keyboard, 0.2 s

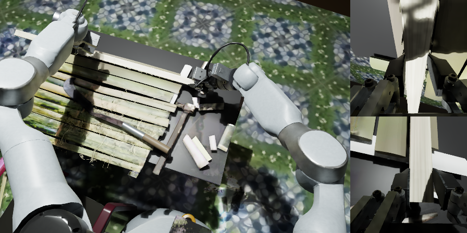R 63 903 540, -60 71 38, 29 -25 92, 28. L -434 891 698, -33 88 35, -29 26 -92, 28. Camera 914, 0 92 39, 100 0 0

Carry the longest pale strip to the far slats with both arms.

R> a1 f6 x28 L> d1 f6 x28
